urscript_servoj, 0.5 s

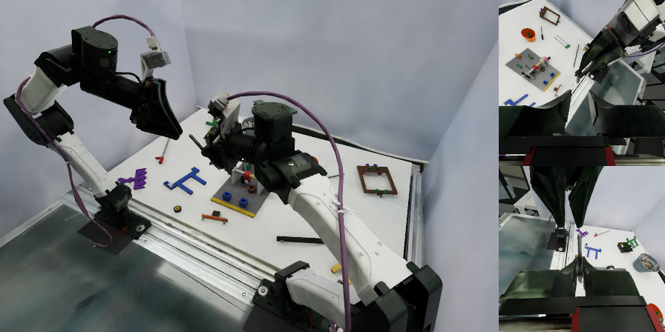R joints 56 46 54 -14 -32 -14, 94 -19 342, 3 100 -9, 98 -1 18, 8. L joints -83 61 93 -59 -18 -27, 72 42 392, 41 -81 -43, -78 -55 29, 38. Camera -290 -340 692, 68 37 -63, 47 -88 -1
servoj([0.9698, 0.7977, 0.9375, -0.2454, -0.5667, -0.2393]) # right
rq_move(233) # right
servoj([-1.4476, 1.0700, 1.6261, -1.0234, -0.3073, -0.4675]) # left
rq_move(145) # left

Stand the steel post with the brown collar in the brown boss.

rq_move(255) # right
servoj([-1.4050, 1.1027, 1.5878, -0.9400, -0.2850, -0.4526]) # left
